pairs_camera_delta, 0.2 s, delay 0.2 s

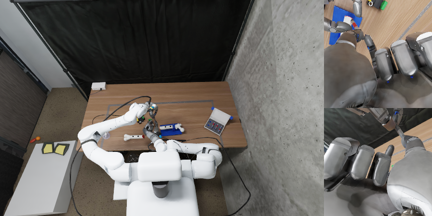R -70 104 1345, 19 -89 42, 96 8 -27, 21, tips -60 -148 231, -57 -175 231, -30 -144 134, -9 -147 131, 10 -154 122. L -62 70 1333, -9 67 74, 18 -72 67, 4, tips -55 161 218, -55 174 221, -30 153 127, -9 155 123, 10 161 115. Camera 1392, -1 -54 -84

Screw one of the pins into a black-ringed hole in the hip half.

R: position x=-10 y=+27 z=-18 rotation rx=-0.6 ry=-0.4 rz=-0.3 grip=+3 thumb thumb_x=+0 thumb_y=-1 thumb_z=+0 index index_x=+0 index_y=+0 index_z=+0 | L: position x=+60 y=+21 z=+18 rotation rx=+4.8 ry=-2.0 rz=+3.0 grip=-4 thumb thumb_x=+0 thumb_y=+0 thumb_z=+0 index index_x=+0 index_y=+0 index_z=+0
